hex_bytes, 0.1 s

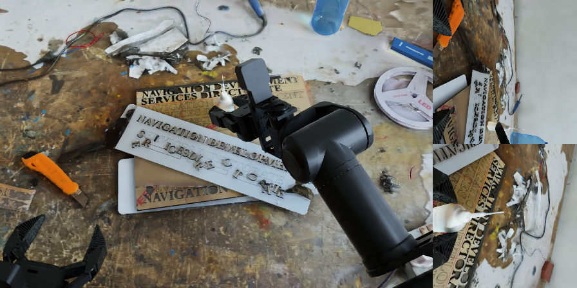R 18 773 556, -40 62 68, 87 1 50, 41. L -250 714 279, 18 27 95, 98 1 -18, 95. Camera 824, 0 86 51, 100 0 0

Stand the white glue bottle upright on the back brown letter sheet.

7F17FB7FF800800800404800800800800800800000
